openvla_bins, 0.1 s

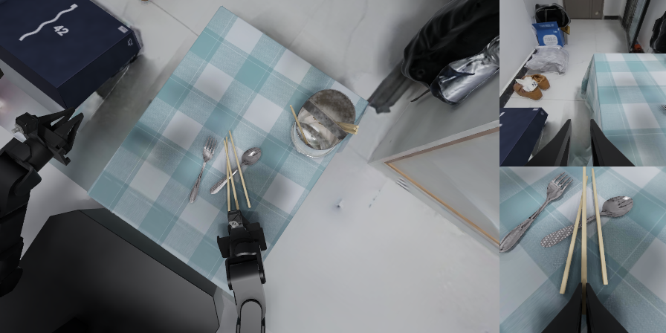R -26 116 885, -11 -63 77, 98 -20 -2, 3. L -364 -106 774, 51 -74 43, 84 55 -5, 19. Camera 936, 0 -9 -100

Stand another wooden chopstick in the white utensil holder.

133 123 103 129 148 116 0 128 128 128 128 128 128 50
